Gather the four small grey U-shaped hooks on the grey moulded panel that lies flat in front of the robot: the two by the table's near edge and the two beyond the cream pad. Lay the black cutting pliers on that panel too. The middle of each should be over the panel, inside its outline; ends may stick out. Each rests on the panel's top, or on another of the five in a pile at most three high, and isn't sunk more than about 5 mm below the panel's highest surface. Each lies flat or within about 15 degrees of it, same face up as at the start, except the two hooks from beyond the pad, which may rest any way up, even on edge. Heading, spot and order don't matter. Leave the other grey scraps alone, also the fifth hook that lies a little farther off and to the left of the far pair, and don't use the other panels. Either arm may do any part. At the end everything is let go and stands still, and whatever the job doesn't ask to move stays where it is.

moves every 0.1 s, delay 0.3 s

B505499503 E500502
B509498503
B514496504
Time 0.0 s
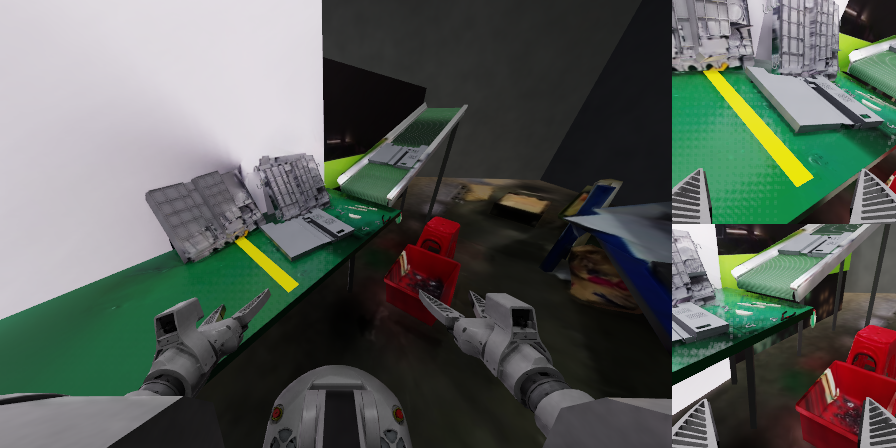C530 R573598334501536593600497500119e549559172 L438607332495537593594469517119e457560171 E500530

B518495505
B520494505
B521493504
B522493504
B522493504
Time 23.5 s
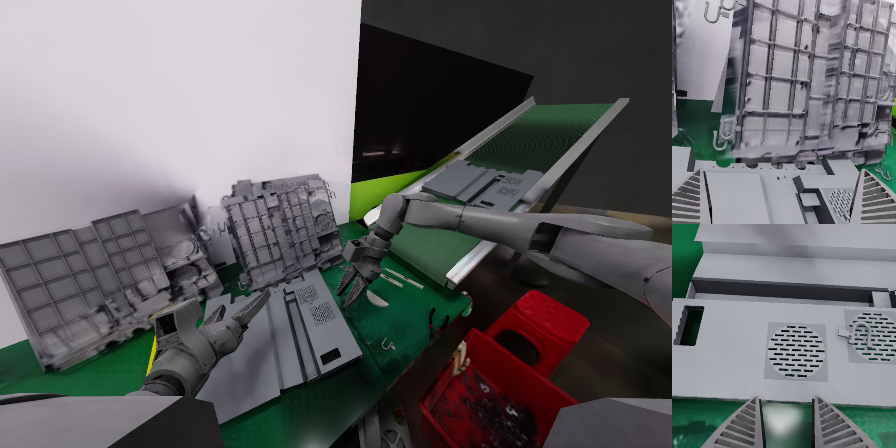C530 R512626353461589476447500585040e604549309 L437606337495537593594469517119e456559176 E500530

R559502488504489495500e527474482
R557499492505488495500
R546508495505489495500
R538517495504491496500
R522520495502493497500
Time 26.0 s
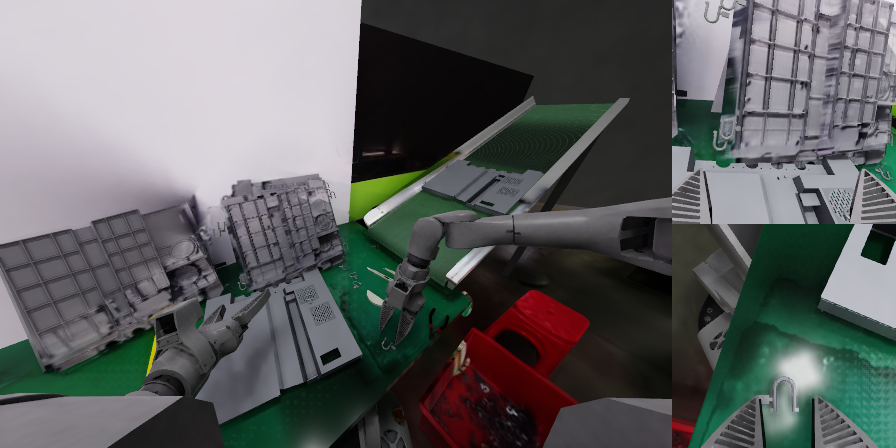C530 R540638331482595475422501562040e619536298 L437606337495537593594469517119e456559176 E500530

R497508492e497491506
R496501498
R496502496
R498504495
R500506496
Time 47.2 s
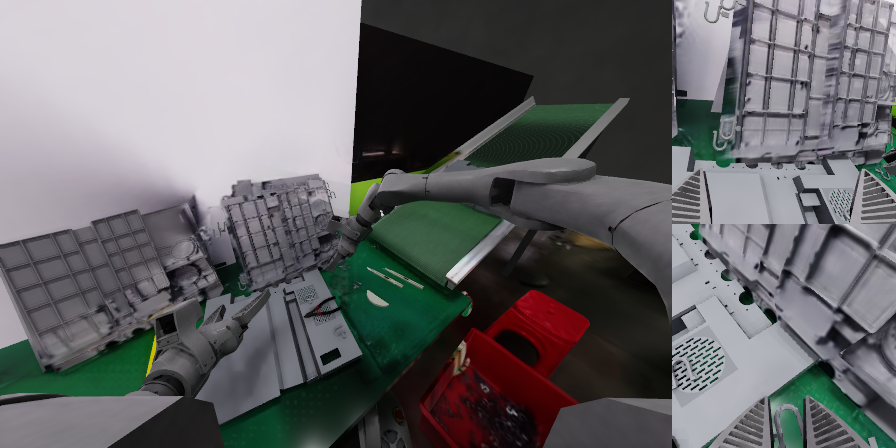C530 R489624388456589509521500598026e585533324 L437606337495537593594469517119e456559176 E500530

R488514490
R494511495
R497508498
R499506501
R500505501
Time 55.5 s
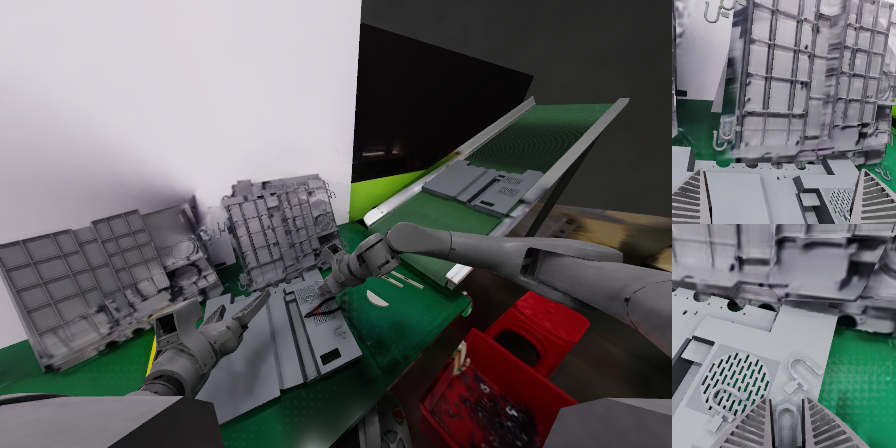C530 R488632372459582540571501571030e597560307 L437606337495537593594469517119e456559176 E500530

hold
hold
R500493500
R500485500
R503469497
R507457495
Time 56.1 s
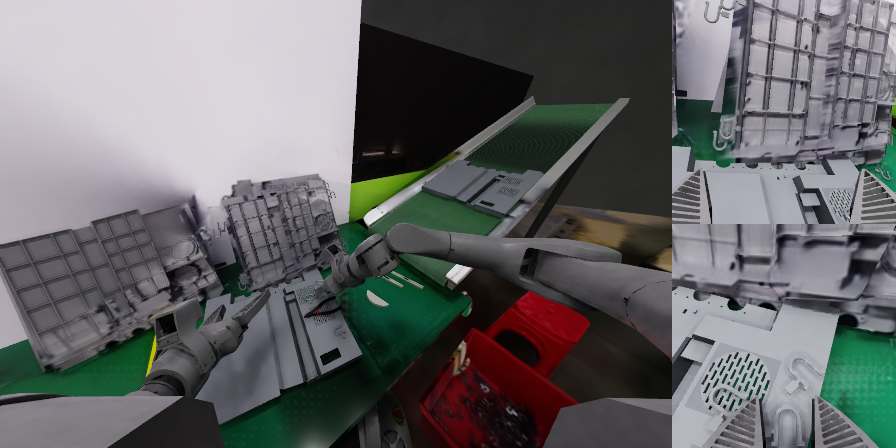C530 R488632371459582540571501571040e598559308 L437606337495537593594469517119e456559176 E500530

R514455489
R520458484
R521468482
R520476484
R514484489e518480494
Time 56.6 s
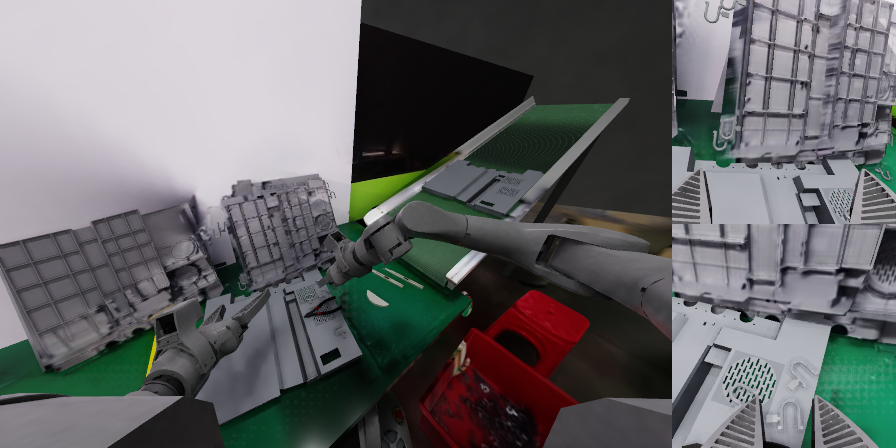C530 R492615366459582539571502571040e602553308 L437606337495537593594469517119e456559176 E500530

R510489494e513480497
R504490500
R501494501
R499498499
R499499498
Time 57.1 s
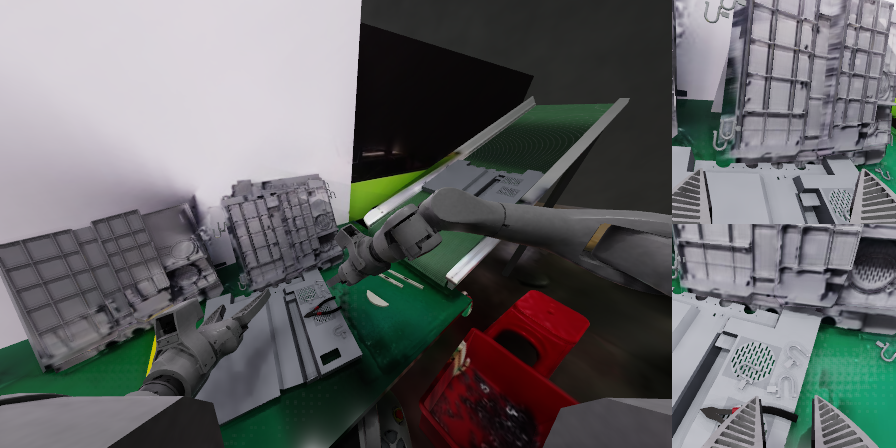C530 R499608361459582540571500571040e610546305 L437606337495537593594469517119e456559176 E500530

R499499498
hold
hold
hold
hold
hold
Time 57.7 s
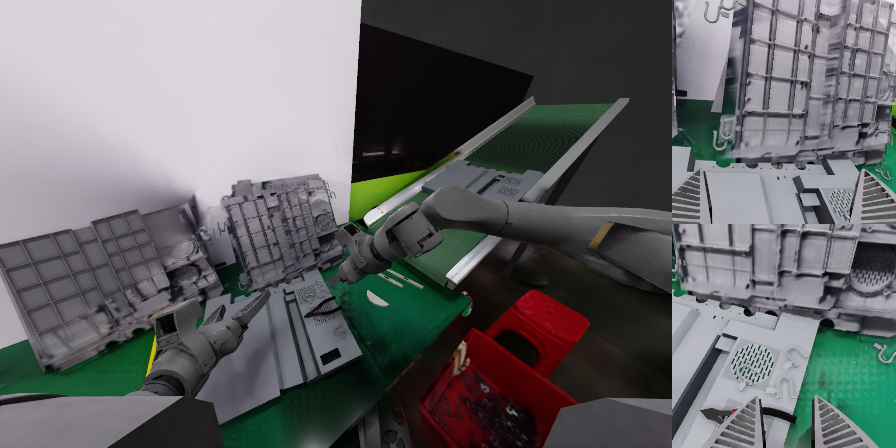C530 R498608361459582540571501571040e610545305 L437606337495537593594469517119e456559176 E500530

hold
hold
hold
hold
hold
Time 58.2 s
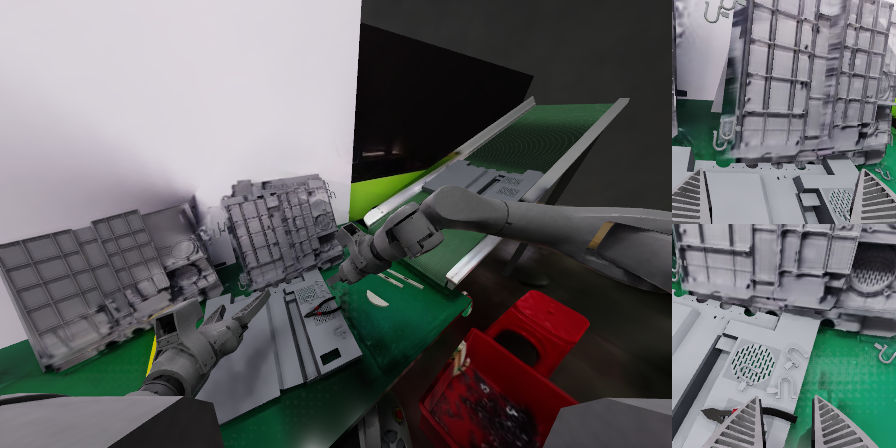C530 R498608360459582540571501571040e610545305 L437606337495537593594469517119e456559176 E500530

hold
hold
hold
hold
hold
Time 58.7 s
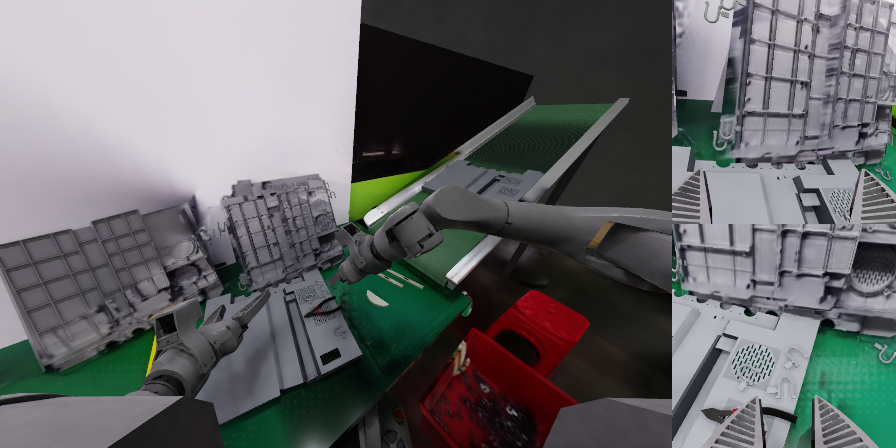C530 R498608360459582540571501571040e610545305 L437606337495537593594469517119e456559176 E500530

done
